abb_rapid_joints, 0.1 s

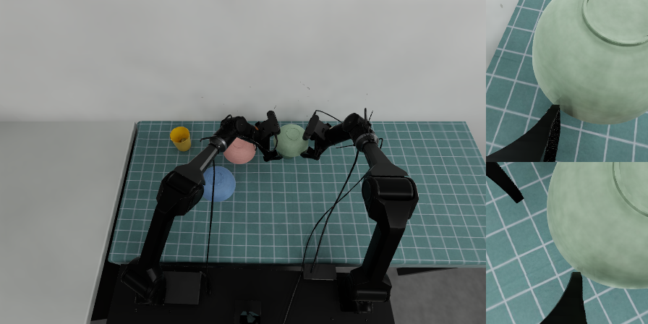R joints 0 122 -93 34 57 -84, 472 -200 114, 21 44 -87, 91 -41 1, 77. L joints -29 138 -125 -36 53 61, 471 -78 117, 14 -65 -74, -97 -24 3, 99. Camera -36 16 947, 46 2 -89, 3 -100 -1
T_ROB_R: MoveAbsJ [0.0,121.5,-93.4,34.1,56.6,-83.8], vmax, fine, tool0;
T_ROB_R: g_MoveTo 77.1;
T_ROB_L: MoveAbsJ [-28.7,138.5,-124.5,-36.2,53.1,61.3], vmax, fine, tool0;
T_ROB_L: g_MoveTo 99.2;

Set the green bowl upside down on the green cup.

T_ROB_R: MoveAbsJ [0.7,122.2,-95.6,35.5,56.8,-83.0], vmax, fine, tool0;
T_ROB_R: g_MoveTo 75.7;
T_ROB_L: MoveAbsJ [-29.9,139.4,-125.3,-37.9,52.9,63.8], vmax, fine, tool0;
T_ROB_L: g_MoveTo 98.8;
